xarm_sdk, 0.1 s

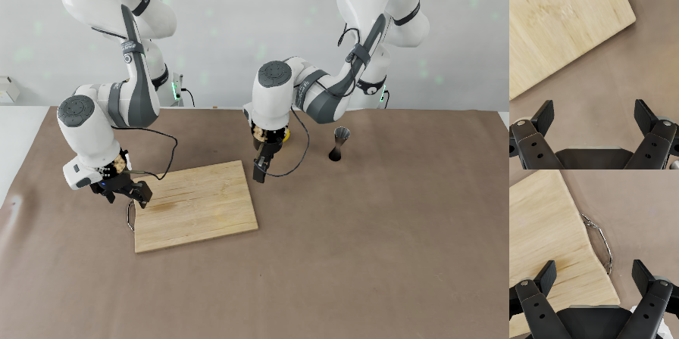R 579 -358 66, 2 2 -100, -19 -98 -2, 87. L 473 8 80, -1 -2 -100, -95 31 0, 88. Camera 1048 -27 883, -58 1 -81, 0 100 1
right.set_servo_cartesian([578.7, -358.0, 65.7, -178.6, -1.1, -11.1])
right.set_gripper_position(849)
left.set_servo_cartesian([473.2, 8.1, 80.4, -179.9, -1.2, -108.4])
left.set_gripper_position(849)

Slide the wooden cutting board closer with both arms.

right.set_servo_cartesian([661.1, -326.1, 50.9, -180.0, 0.0, -15.8])
right.set_gripper_position(847)
left.set_servo_cartesian([577.4, -20.3, 53.9, -180.3, -0.2, -124.6])
left.set_gripper_position(850)
